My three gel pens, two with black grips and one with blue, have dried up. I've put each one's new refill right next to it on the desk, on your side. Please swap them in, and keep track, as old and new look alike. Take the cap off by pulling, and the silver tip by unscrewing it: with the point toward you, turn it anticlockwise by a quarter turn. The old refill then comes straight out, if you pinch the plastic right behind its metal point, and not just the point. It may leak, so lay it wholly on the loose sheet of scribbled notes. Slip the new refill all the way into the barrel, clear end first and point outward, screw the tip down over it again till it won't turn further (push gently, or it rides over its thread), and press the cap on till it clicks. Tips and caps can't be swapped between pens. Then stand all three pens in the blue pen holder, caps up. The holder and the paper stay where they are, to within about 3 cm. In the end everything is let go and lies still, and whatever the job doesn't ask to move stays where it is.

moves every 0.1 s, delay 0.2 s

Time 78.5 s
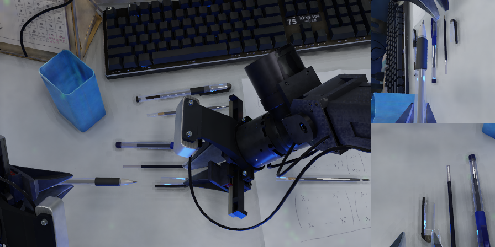C558 R494670330426568497502507600023 L461654328563546562501580440010

R499506502506500500500
R500505502504500500500 L501499499
R500503502
R500502502
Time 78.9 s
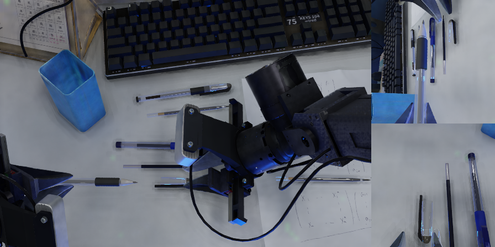C558 R494672331426567501502501600023 L461654328563547561501579438010

R501502501
R501502501
hold
hold
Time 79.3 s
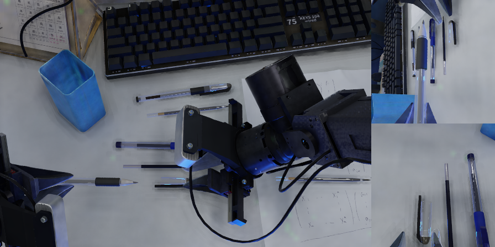C558 R494672331426567501502500600023 L461654328564547561501579438010

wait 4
R493505501
R486510501501499499500
R486512500
R491510501
R496506502
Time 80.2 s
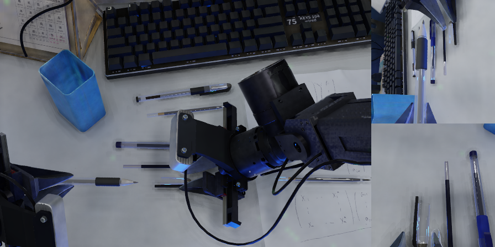C558 R492676331427568501501499600023 L462654328564547561501579438010

R498502502
R500502500
hold
R500502500499501499477
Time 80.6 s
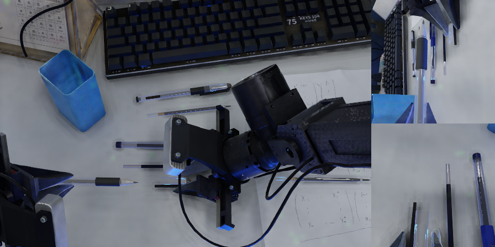C558 R490677332426567502500498600023 L462654328564547561501579438010

R500502500499501499477
R500502500499501499486
R500502500499501499487
R500502500500501499486
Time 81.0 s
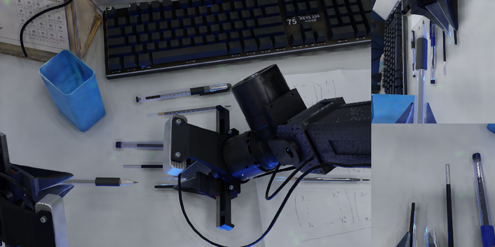C558 R490677332426567502500498600014 L462654328564547561501579438010

R501485497499500499490
R501469495
R501456486496500500490
R498451479495500502490
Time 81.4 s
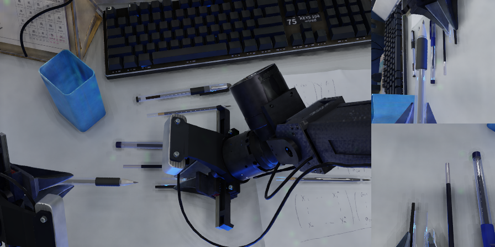C558 R491676331428569501501499600014 L462654328564547561501579438010

R499455472493500502490
R500458470492500502490
R498473480494500502490
R494486490496499502490
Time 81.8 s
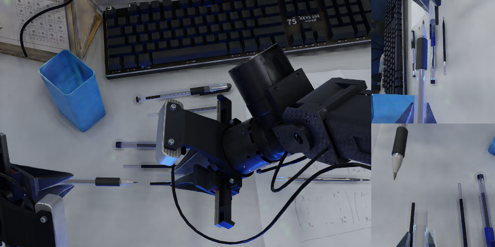C558 R490660324428569499503505600014 L462654328564547561501579438010

R492494496
R490494498
R490494499
R493495499
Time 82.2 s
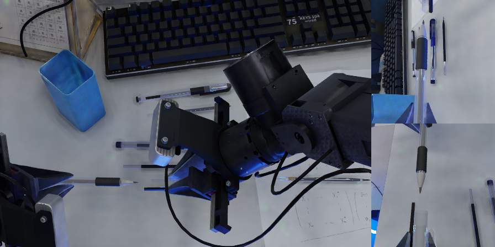C558 R489656321428569496503509600014 L462654328564547561501579438010

R496495500
R498495500
R498494500
R498494500
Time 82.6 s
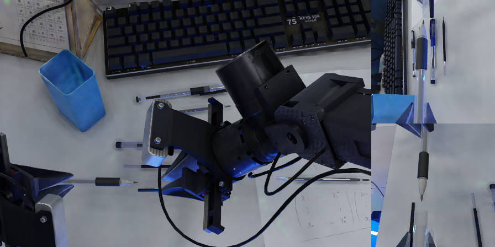C558 R487656321428569495503509600014 L462654328564547561501579438010

R498494500
R498495500
R498495500
R498496500
R499497500
R500498500
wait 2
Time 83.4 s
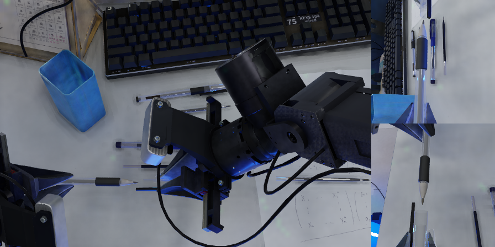C558 R487655321427568495502509600014 L462654328564547561501579438010

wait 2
R499500500
R498500501
R497500500
R497501500
R497502499
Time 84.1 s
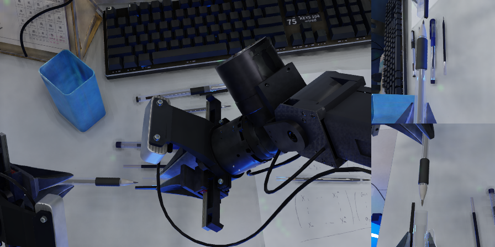C558 R487655321426568495502509600014 L462654328564547561501579438010

R497502500
R497503499
R497504499
R497505499
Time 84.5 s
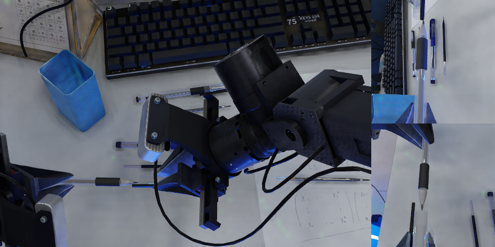C558 R486654321426567496502509600014 L462654328564547561501579438010

R497505500
R498504500
R499504501
R499504501
